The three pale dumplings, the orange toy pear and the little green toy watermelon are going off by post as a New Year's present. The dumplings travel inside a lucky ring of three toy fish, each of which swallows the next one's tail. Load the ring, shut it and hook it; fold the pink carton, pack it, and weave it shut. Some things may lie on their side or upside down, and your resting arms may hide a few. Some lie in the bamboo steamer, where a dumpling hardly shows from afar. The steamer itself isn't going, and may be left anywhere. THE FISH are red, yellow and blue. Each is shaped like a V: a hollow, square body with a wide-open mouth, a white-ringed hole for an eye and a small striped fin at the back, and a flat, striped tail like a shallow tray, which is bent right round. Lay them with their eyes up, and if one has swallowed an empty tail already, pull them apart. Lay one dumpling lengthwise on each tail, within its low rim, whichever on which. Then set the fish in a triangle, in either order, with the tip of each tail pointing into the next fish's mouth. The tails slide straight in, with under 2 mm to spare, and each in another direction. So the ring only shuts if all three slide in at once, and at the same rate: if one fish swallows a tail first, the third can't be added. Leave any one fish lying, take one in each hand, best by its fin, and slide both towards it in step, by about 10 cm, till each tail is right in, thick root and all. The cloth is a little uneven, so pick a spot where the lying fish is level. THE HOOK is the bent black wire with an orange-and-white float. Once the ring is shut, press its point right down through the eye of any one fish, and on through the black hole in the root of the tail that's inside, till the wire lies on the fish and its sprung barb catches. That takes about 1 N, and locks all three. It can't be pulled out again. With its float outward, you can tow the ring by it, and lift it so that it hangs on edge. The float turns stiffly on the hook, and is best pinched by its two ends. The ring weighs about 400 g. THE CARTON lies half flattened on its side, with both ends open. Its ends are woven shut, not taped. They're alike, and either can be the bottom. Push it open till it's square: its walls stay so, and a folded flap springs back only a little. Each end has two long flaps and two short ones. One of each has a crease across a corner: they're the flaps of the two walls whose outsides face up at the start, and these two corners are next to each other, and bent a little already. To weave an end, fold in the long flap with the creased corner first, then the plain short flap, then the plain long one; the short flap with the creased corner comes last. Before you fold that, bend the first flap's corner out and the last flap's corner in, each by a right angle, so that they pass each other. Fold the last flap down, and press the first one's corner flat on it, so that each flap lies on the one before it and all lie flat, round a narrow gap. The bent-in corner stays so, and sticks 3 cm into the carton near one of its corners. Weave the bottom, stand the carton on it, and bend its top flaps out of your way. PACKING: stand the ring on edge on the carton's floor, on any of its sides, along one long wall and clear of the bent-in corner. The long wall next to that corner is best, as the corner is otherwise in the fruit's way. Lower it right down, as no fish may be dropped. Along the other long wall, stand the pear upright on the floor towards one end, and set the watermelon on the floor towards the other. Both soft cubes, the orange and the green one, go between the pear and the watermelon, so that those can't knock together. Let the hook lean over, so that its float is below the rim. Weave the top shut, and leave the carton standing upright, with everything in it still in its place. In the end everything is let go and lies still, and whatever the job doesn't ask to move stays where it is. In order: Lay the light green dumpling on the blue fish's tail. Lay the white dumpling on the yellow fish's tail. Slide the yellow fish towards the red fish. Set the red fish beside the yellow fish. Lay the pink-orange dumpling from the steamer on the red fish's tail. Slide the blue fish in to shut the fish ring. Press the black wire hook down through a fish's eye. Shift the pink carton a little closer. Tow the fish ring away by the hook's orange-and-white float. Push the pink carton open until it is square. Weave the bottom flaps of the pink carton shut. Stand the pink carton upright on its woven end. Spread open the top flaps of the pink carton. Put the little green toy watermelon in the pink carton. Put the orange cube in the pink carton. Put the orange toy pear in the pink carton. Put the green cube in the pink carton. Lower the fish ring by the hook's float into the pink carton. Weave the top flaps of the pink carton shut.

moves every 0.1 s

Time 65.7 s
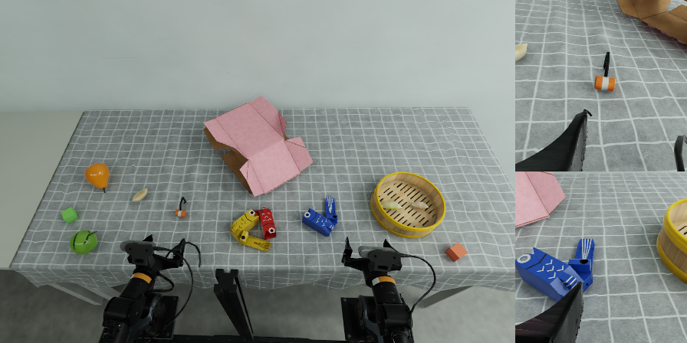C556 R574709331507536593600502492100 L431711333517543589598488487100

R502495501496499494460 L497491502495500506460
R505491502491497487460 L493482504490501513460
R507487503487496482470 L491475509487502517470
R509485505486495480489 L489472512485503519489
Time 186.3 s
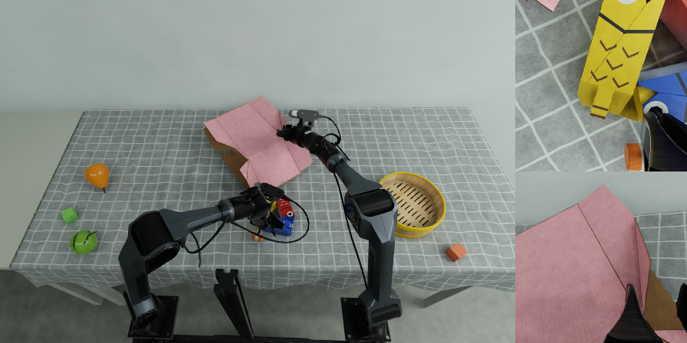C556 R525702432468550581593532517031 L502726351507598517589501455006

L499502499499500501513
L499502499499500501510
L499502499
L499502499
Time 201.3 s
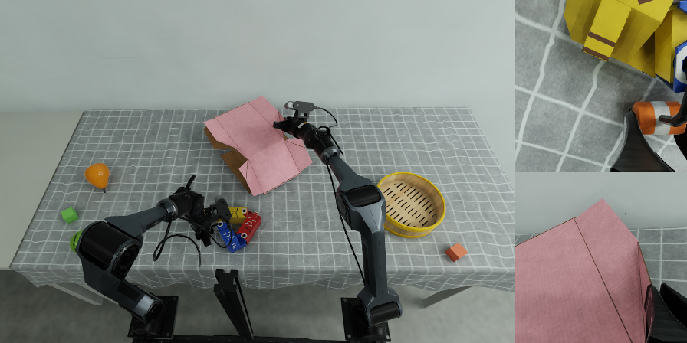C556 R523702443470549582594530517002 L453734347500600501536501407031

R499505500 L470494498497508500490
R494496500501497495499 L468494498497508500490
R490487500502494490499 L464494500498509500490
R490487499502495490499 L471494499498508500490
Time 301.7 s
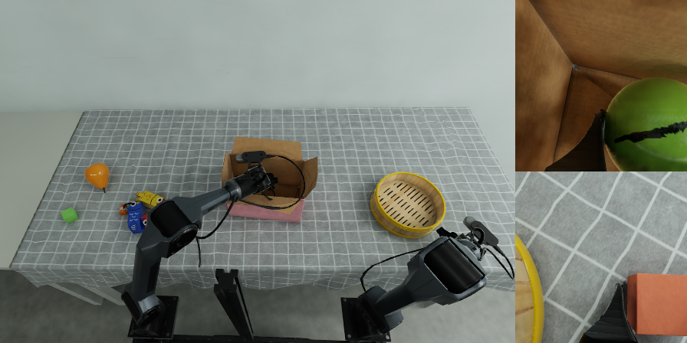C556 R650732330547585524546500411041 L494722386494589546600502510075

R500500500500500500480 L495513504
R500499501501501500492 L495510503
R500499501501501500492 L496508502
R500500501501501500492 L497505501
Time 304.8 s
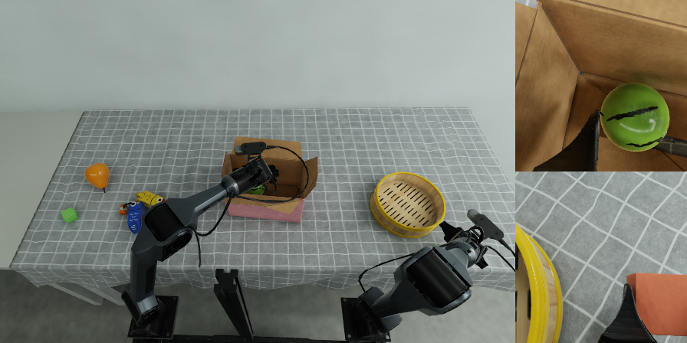C556 R649718332556577531548500412035 L495707385493587548599501511082

R467439514507490490490 L500440492508501493500
R461443515507488491490 L501437493509501492500
R455447517507486492490 L500435495511503491500
R452450518507484492490 L499434496513504491500
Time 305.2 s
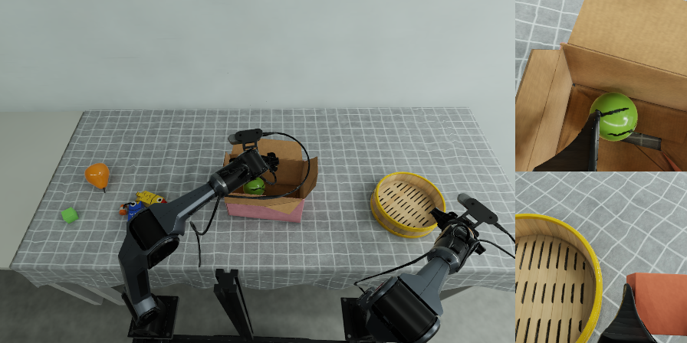C556 R637699338559567544560500420035 L495688383502583556599491510082

R448454519508482493490 L494438500515508491516
R445455520508481494490 L491442504518512490516
R449462518507481495490 L482454508518512492509
R455467516505483497490 L473465510517510494500
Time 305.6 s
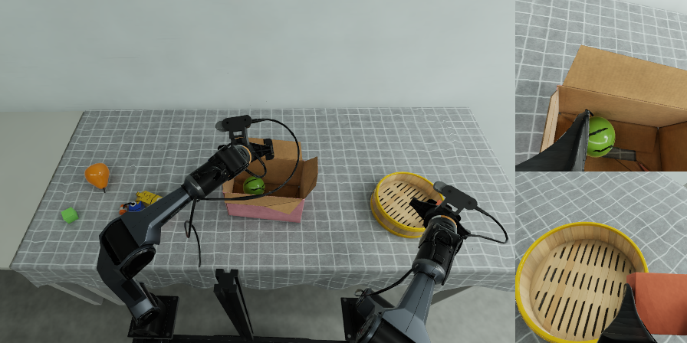C556 R620687345552560561576500434035 L493671384517571568598479498098

R460470514505484497490 L467473511516508496500
R473478510504489498490 L477482508512506498500
R473480509503489499490 L474487507511504499500
R470480510503488499490 L468491506511503500500
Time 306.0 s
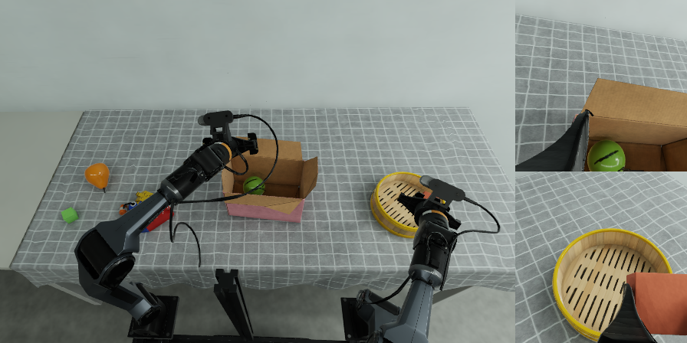C556 R611682349545557569584500445035 L484666387523561576597476490098

R464477511503486499490 L459491507512502501500
R472480508503489499490 L467491506510501501500
R472481508502489499490 L467493505509500501500
R470481509502488500490 L464496504509499501500
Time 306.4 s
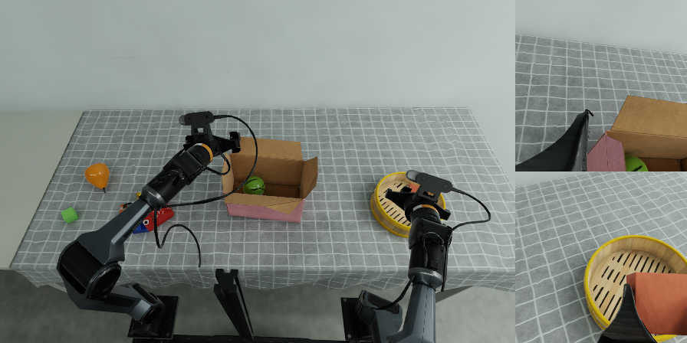C556 R601678352535556575591500458035 L472664390522554581597478489098

R465479510502486500490 L457498505510498502500
R473483507502489500490 L466498504508499502500
R472484507501489500490 L467499503507498502500
R468485508500487500490 L464500502507497503500
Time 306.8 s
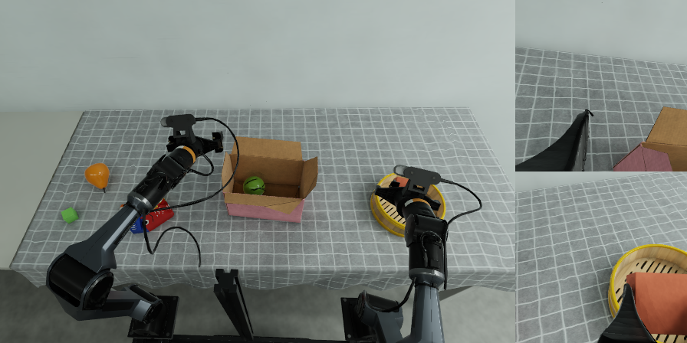C556 R592673355525555580595500470035 L460665392518549585598480491098

R463483510500485500490 L458502502508496502500
R472486508500489500490 L467501501506497502500
R471488508499488500490 L467502501506497503500
R468489509498487500490 L465504501506496503500
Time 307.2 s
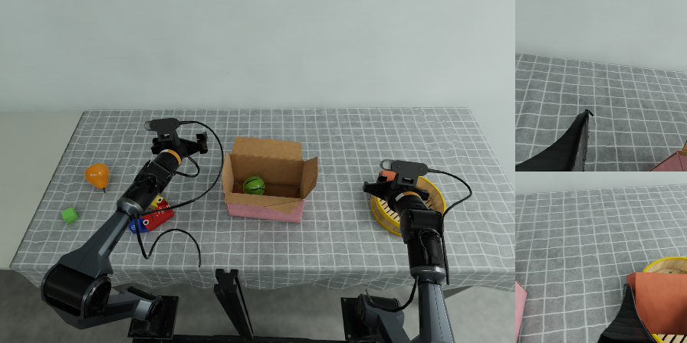C556 R582669358514554583599500484035 L448667393512545589598483495098

R462488510498485501490 L458506501506495503500
R470490508498489501490 L467504500505496502500
R469490508498489501490 L468504499505496503500
R465490509497488500490 L465505499505495502500
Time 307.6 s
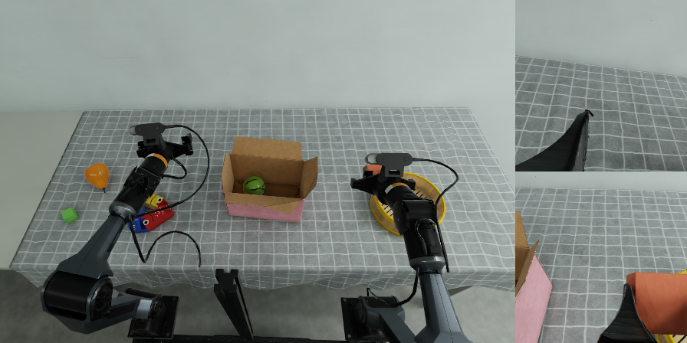C556 R572667362502556582600499498035 L436670395505542591599486500098

R460489510497486500490 L459507499505494503500
R469491507497489500490 L468505499504495503500
R469493507497489500490 L469506498504495503500
R464493508496488500490 L465507498504494503500
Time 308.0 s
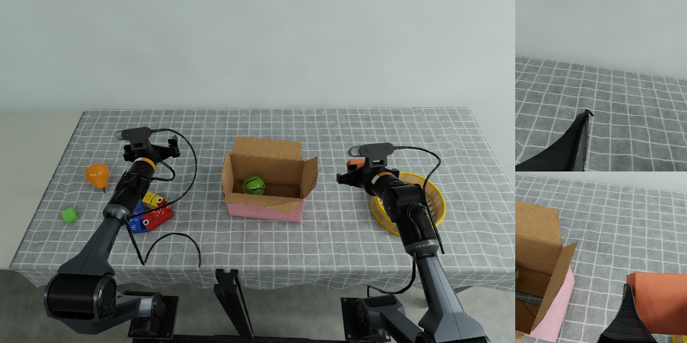C556 R562666366492560579599499510035 L424672395498539592599490507098

R457491510496486499490 L459510498504493503500
R466493507497489500490 L469508499503495502500
R466494506497490499490 L469511499502495502500
R463495507496489499490 L466516500502494502500
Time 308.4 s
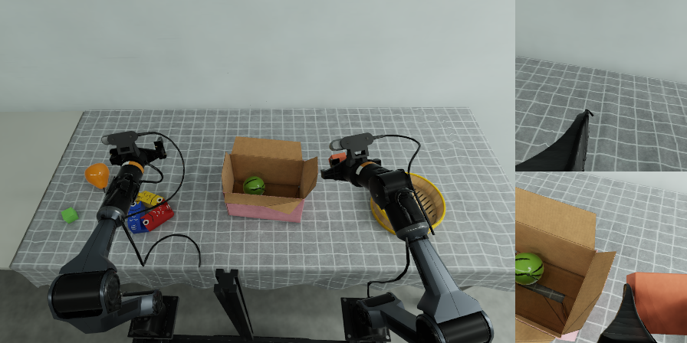C556 R550665369483564575597498523035 L412674395490536593599493513098

R457494509496487499490 L460519499501493503500
R468495506496490499490 L468516499501495502500
R467496505496491499490 L468516498501495501500
R463497506496490499490 L465517498501494501500
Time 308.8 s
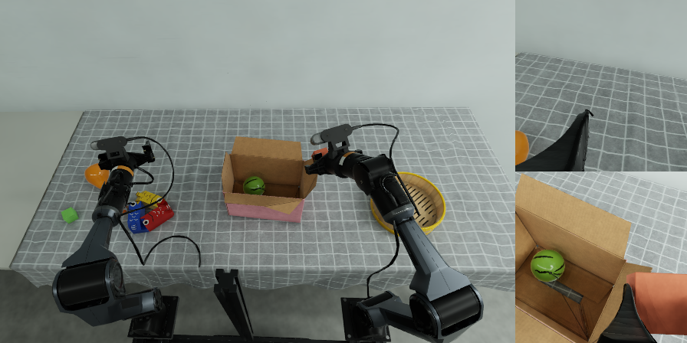C556 R539665373477567570594498533035 L401679395483536592598495520098

R457498507495489499490 L460520498501494501500
R467498505496491499490 L469516498501495501500
R466500504496491499490 L470517497501496502500
R463501505496491498490 L467519497501496502500
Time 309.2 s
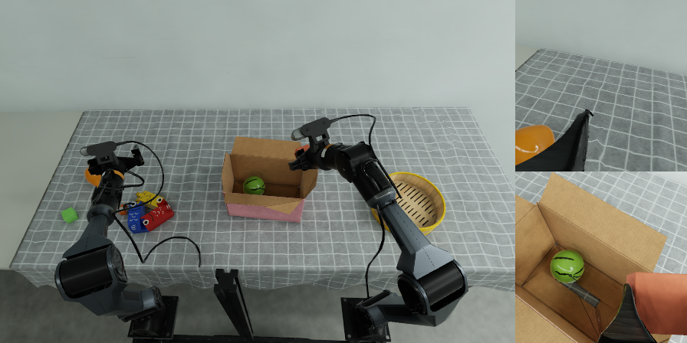C556 R528666376472571564591498542035 L390685395477535591597497525098

R457502506495489498490 L462522496501495502500
R466502503496492499490 L470518496501496501500
R468505503495492498490 L471519496501496502500
R465508503495491498490 L469521496501496502500
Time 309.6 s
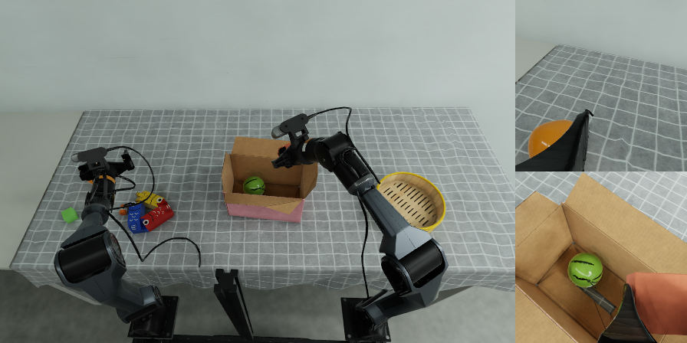C556 R517669379468575558586498550035 L380691395473535590595498530098

R460510504494490497490 L463525495501496502500
R468508501495492498490 L471519495501496501500
R473513499493493497490 L472521494502497501500
R475518498491493496490 L472524494502497502500
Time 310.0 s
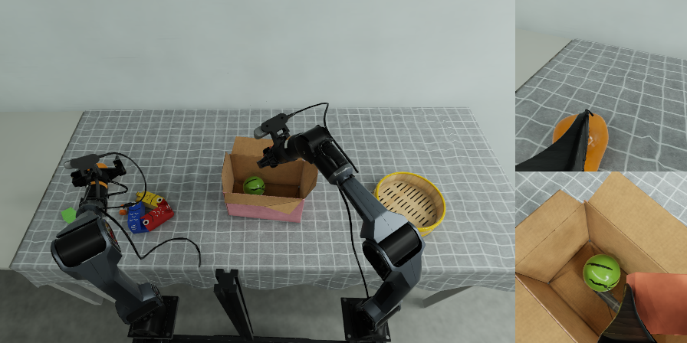C556 R507674381467580550582498557035 L370698394469535589594499533098

R474523498490492495490 L469527494502497502500
R479519497492493495490 L475523494502497501500
R487510496495496497490 L480521494502498501500
R494500496498498500490 L485519495503499501500
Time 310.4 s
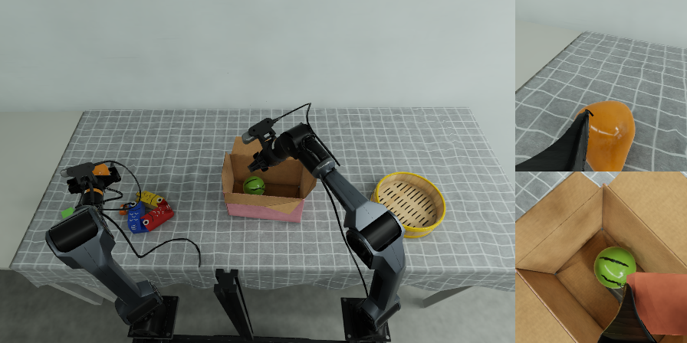C556 R501682382469586541579499561035 L363707393468534588594500535098

R497494496 L486517494503499501500
R498493497 L489515494
R498493497 L491513494
R498493497 L492511495
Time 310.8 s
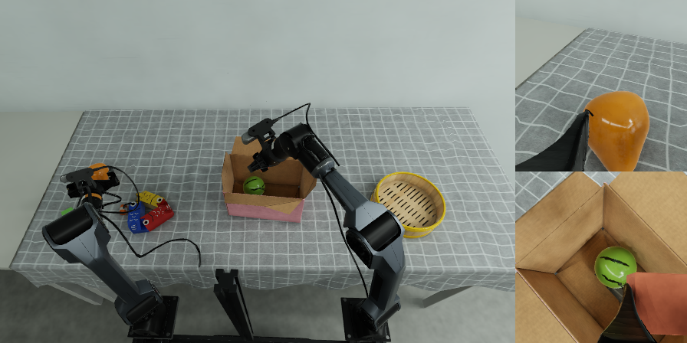C556 R501682382469586541579499561035 L360712393468533589594499535098

R497493497 L493510495
R497493497 L493509495
R498494497 L494507495
R499495497 L493507495
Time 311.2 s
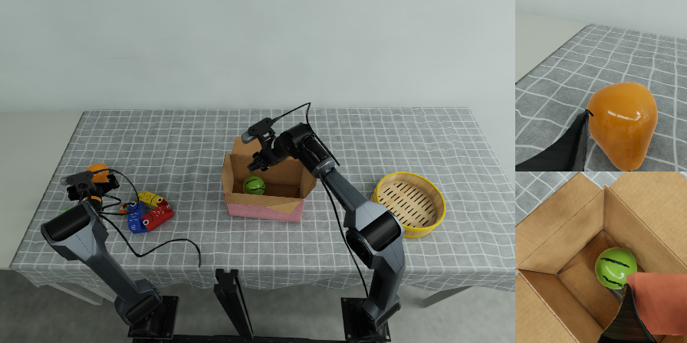C556 R501681382469586541579499561035 L359715393468533589594499535098

R499495497 L494505496
R499496497 L496502497
R499496497 L497500497
R499496497 L498498497
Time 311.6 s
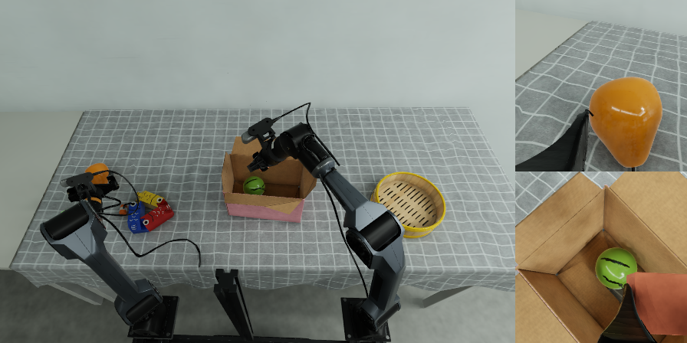C556 R501681382469586541579499561035 L358716392468533589594498535098

R499496497 L497498497
R499496497 L497499497
R499496497 L497499497
R499496498 L498498497
R500496499 L498498497
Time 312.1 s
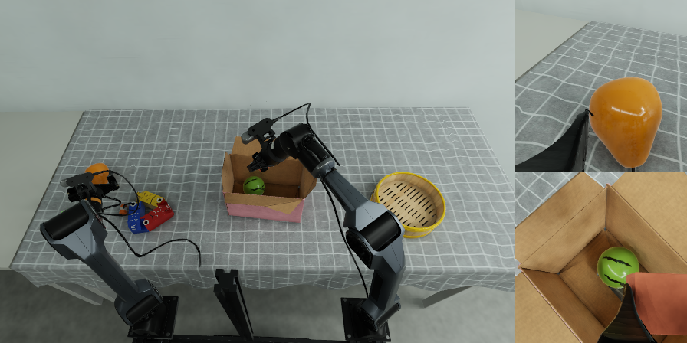C556 R501681381468586540579500562035 L358716392468533589594498535098

R500496499 L497498497
R499496499 L497498497
R499496499 L498498497
R500496499 L498498497
R500497499 L497498497
R500497499 L497498497
R500497499 L498498497
R500497499 L497498497
R500497499 L497498497
R499498499 L498498497
R499499500 L498498497
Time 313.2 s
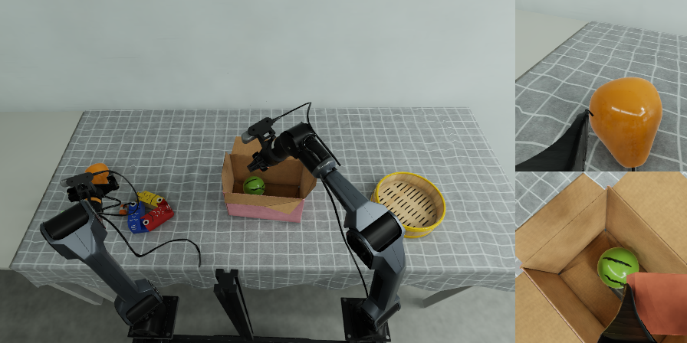C556 R501680381468586541579500562035 L358716392468533589594499535098

L497498497
L498498497
R503512502499499499490 L498498497
R507525504498499498490 L498499497
R510537505497500498490 L497498497
R512542508497501498490 L498498497
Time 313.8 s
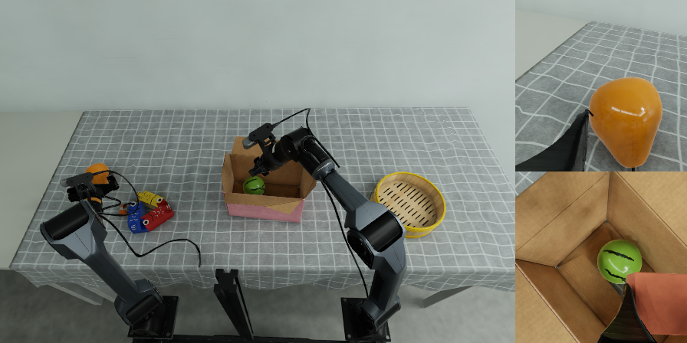C556 R502688381469587538577500563035 L358716392468533589594499535098

R513542509498501498490 L498498497
R513540509498500498490 L497498497
R512541509 L497498497
R512542509498501498490 L498498497
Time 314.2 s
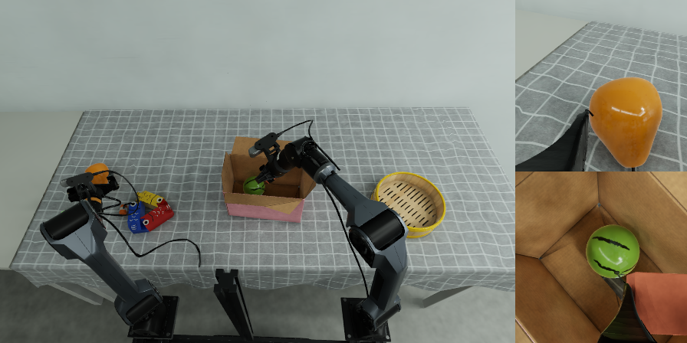C556 R506699382470589536577500564035 L358716392468533589594499535098

R511544509498501498490 L498498497
R511545508497501498490 L498498497
R508542507499501500490 L498498497
R506540505 L498498497
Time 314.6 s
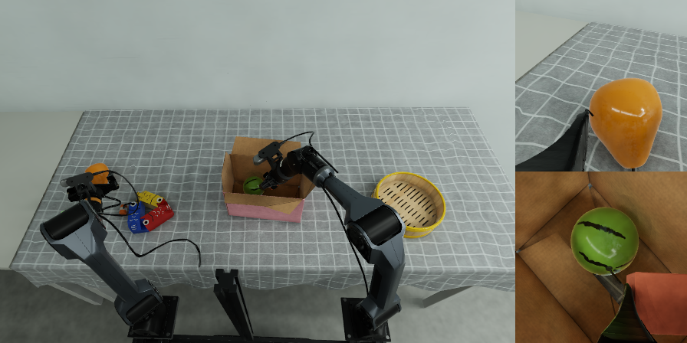C556 R509711384471589534577501564035 L358716392468533589594499535098

R504537504501501501490 L498499497
R503535504502501502490 L498500497
R502534504502501502490 L499501498
R502535504503501502490 L499501498
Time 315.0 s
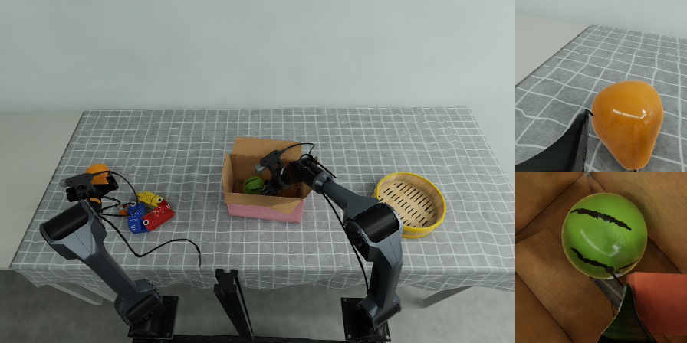C556 R509721384469588536577501564035 L358715392467532589594499535098

R499528504502501502490 L494510509502495501500
R496522504502501502490 L488519520503491501500
R495515503 L487519523503490502500
R492511503 L486516526503492502500
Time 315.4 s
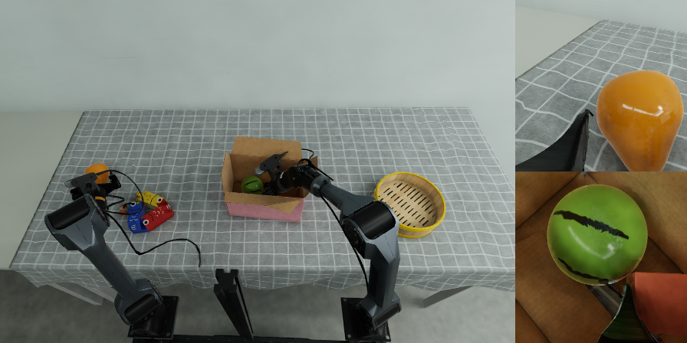C556 R507725385467586539577501563035 L355722397460531586591500542098

R491509501501501500490 L485513526503495502500
R492508501 L488509522503497501500
R490505503501501501490 L491505518
R489504505502500501490 L493503515
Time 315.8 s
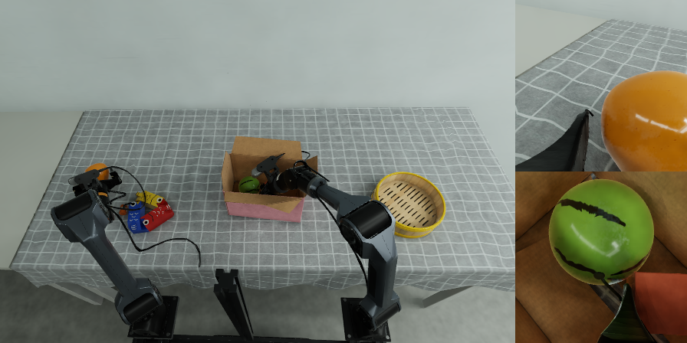C556 R504726385466586539577502563035 L351726403457529585589500545098

R487504505 L495500511501499501466
R486504505502501501490 L498499507501500500466
R490504504 L500499505500500500479
R491504505502501501490 L500499504500500500487
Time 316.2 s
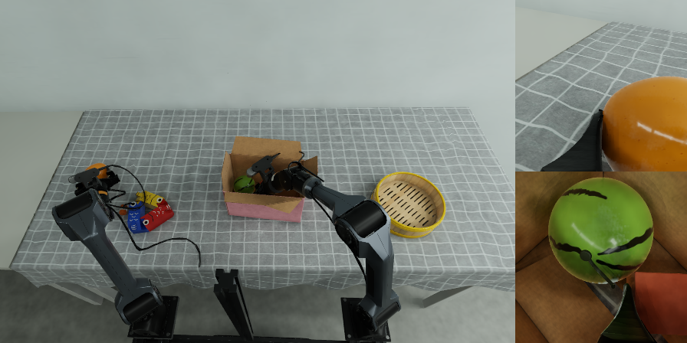C556 R500726386465585540578502563035 L350727404456528586589500545077

R492504505 L500499504500500500487
R492504505 L500499503500500500488
R494504504 L500499503
R497504503 L501499503
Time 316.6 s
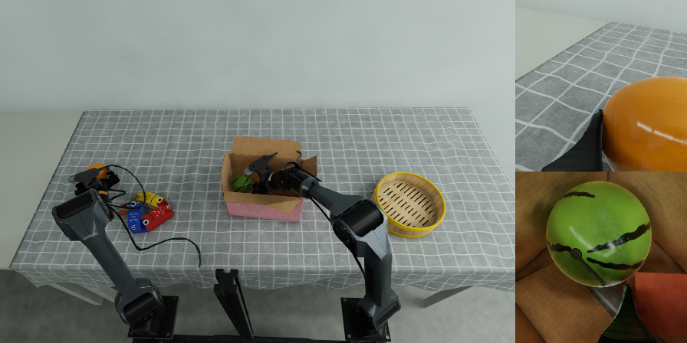C556 R498726386465584541578502563035 L350727404456528586589500545077

R501506502 L500499503
R504508502499500498490 L500499503
R506510501 L500499503
R506510501498500497490 L500499503
R505510500 L500499503
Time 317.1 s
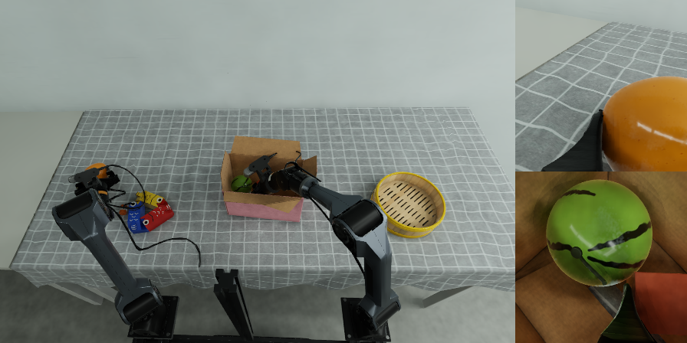C556 R498727386465584541577502563035 L350726404456528586589500545077

R505509500 L501499503
R504508501 L501500502
R504507502
R504507502
R504507502
R504507502
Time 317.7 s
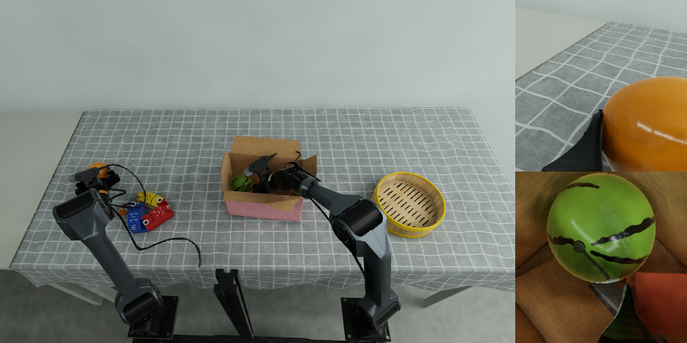C556 R498727386465585540577501564035 L351726405457528586589500545077

R504507502
R504506501
R504505501
R503505501
R503505501
R504505501
R503505501
R503505501
R503505501
R503505501
R503505501
R503504501
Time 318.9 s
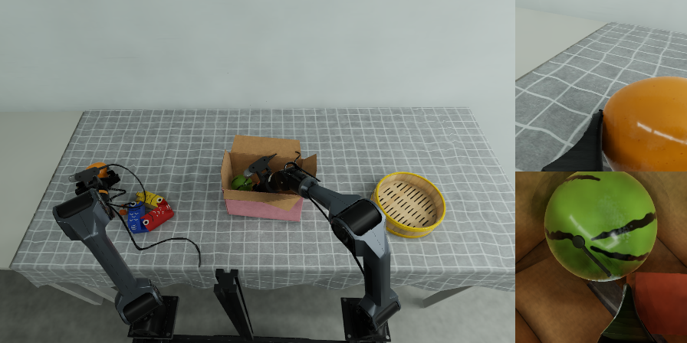C556 R499728386466585540577501564035 L351726405457528586589500545077

R503503501
R502502501
hold
hold
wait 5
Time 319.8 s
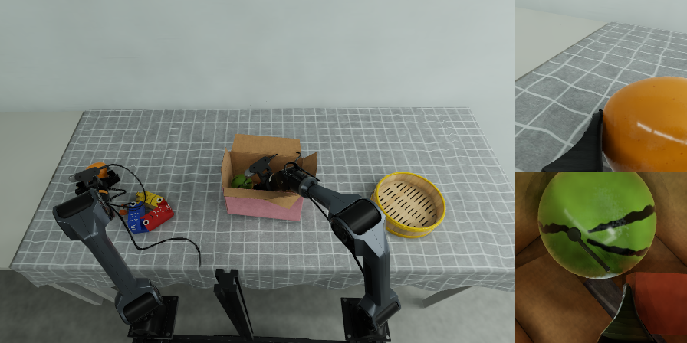C556 R499729386467586540577501563035 L351726405457528586589500545077

hold
hold
R500499500500500501514 L501490501502496493490
R500499500500500501508 L503481502503493486490
L506478503504490480490
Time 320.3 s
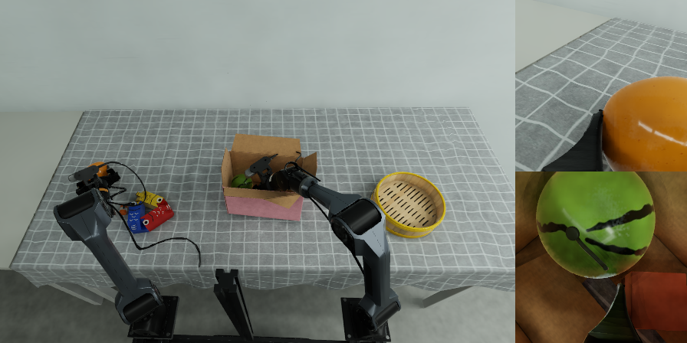C556 R499729386467586540577501563044 L351725405455532583587494549077

L507475504505489478490
R500492497 L508477505506489477490
R500485495 L509480505506490476490
R501474492 L510482505506490476490
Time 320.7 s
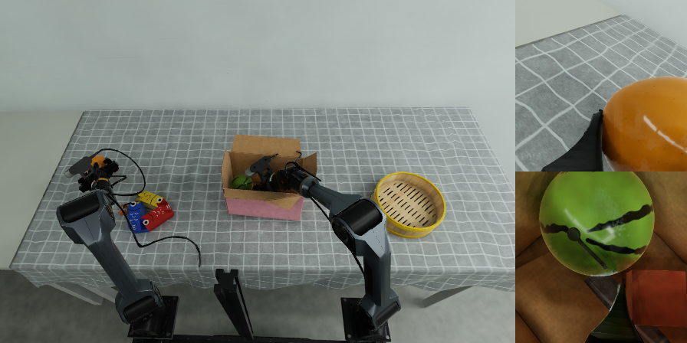C556 R500728386467586539577502563043 L354720407454541579576472559077

R501465491 L512484506506490476490
R500457491 L513485506506490476490
R499453492 L514486507506491476490
R499450492 L514487506506492477490
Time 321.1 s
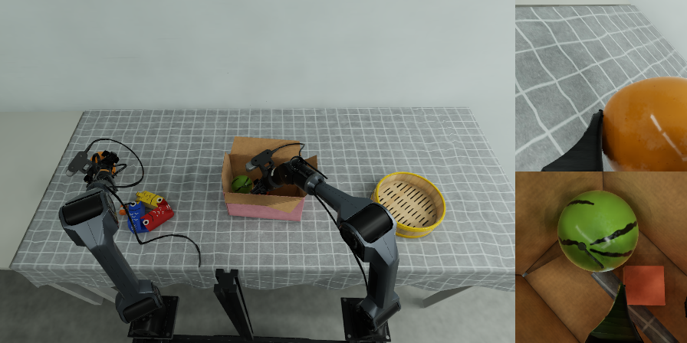C556 R501716384467586539578502562043 L358717409457550575559452565077

R499450492 L514488506505492478490
R499456493 L511489505504494483490
R499457493 L511490505504494484490
R499455494 L512490505504494483490
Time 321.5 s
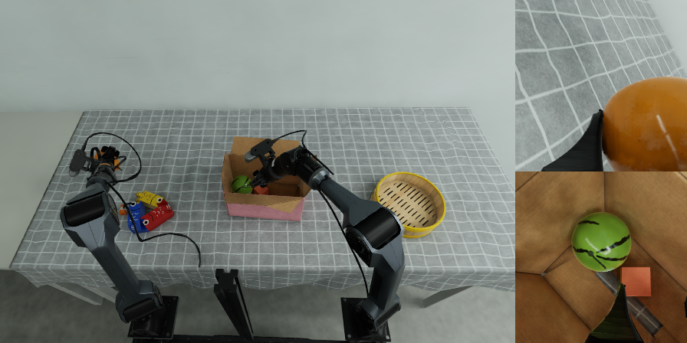C556 R501703383466586539578502562043 L362716411462557573542440568077

R499457494 L512491505504495484490
R499455494 L512491505503494484490
R500453493 L513491505503494483490
R500456493 L512491505503495485490
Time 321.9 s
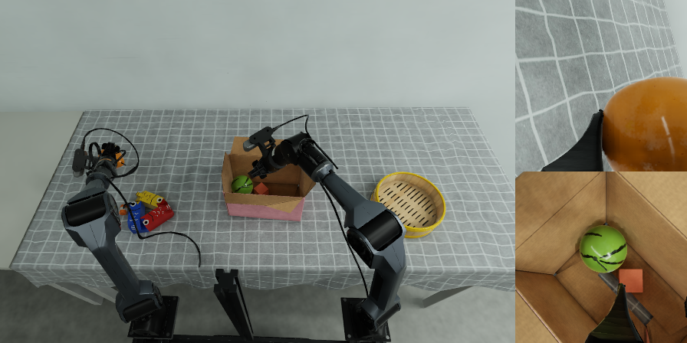C556 R501689382466586539578502563043 L366716413468562571526433570077

R504456493504500501518 L512492505502495485490
R508455492507501503518 L512492505502495485490
R510453493508501504510 L513493505502495484490
R519457491509503505500 L513496505502495483490
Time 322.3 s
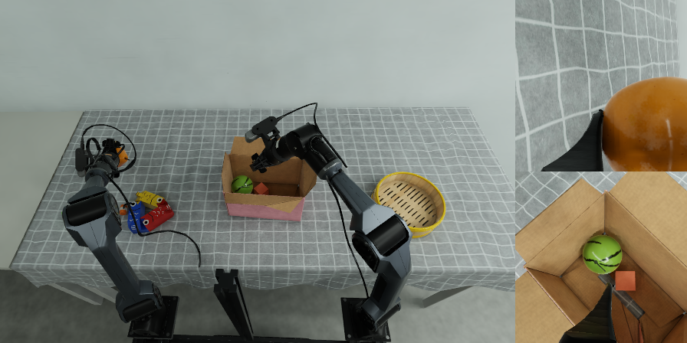C556 R503676380464583544578501562060 L370715414474566570510430570077

R528463489508504504500 L513497505501495483490
R537469488508506504500 L513499505501495484490
R528480492506505503500 L509501503500496488490
R529488492505505502500 L509503502499496488490
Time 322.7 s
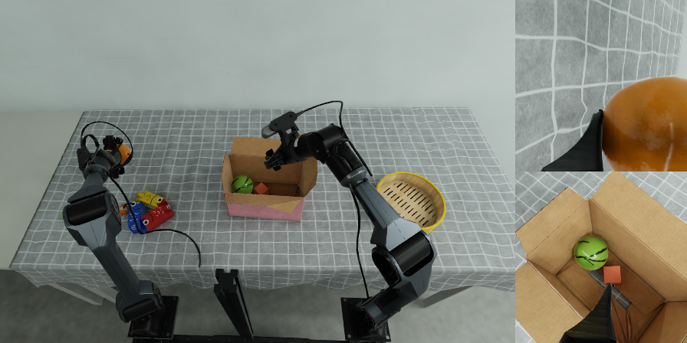C556 R512667376463578551582501558060 L373714416481569570495429570077

R533494490504506501500 L510503503499496487490
R540495487504507501500 L512503504499496485490
R531495490504506501500 L510503503499497488490
R531498490504506500500 L510504503499497487490
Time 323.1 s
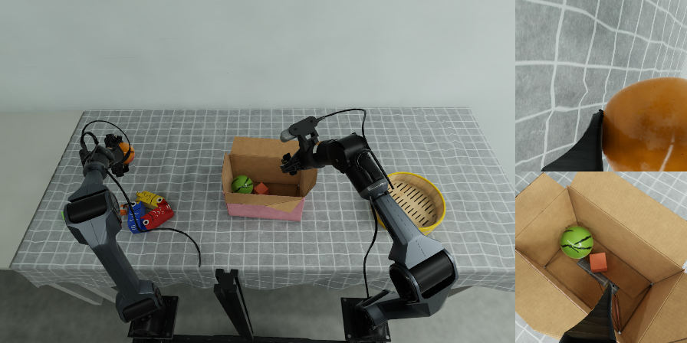C556 R523666372466577555586501552060 L376714417488572568483431571077

R533502488503507500500 L510504503498496486490
R540505486502508500500 L511504503498496485490
R531503490503507500500 L508503501498496488490
R530505489502507500500 L508504501498497488490
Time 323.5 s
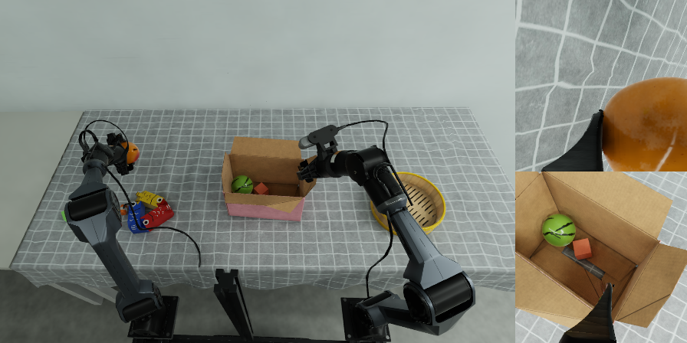C556 R534668367471577558590501544060 L380715418496575566471436571077

R532508488502508500500 L508505502498496487490
R538512486502509499500 L510505502498496485490
R529509489502507499500 L508504501498496488490
R527511489502507499500 L507504501497496487490
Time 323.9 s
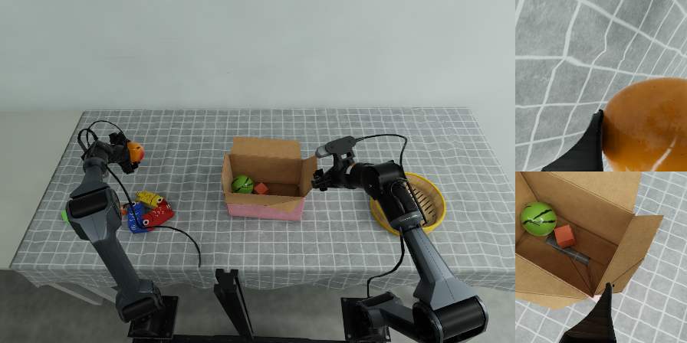C556 R545672363477577560594501535060 L383717419504577564461442572077

R530514488501508499500 L507505501497496486490
R535518486501510499500 L508506501496496485490
R527513490501508499500 L506505499497496488490
R525515489501508499500 L506505499497496487490
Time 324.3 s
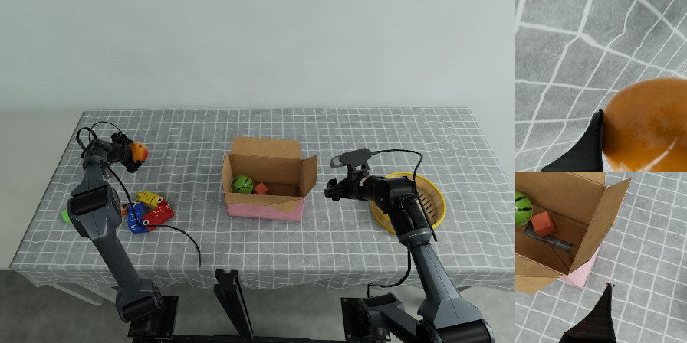C556 R554677358483578561597501526060 L387719420512578562451451572077

R527519488500509499500 L506505500496496486490
R532524486499510499500 L507506501496496485490
R525518490499508499500 L505505499496497488490
R522520489499507499500 L506505499496497487490
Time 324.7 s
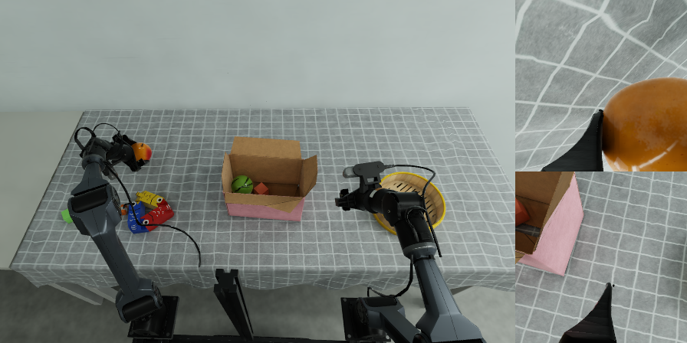C556 R564684353491580559599501515060 L389720421521578559443460572077

R520522489498507499500 L506505499496497487490
R520523488498508499500 L505505499496496487490
R517521490498507499500 L505505498496497488490
R512514493499505499500 L503504498497497491490
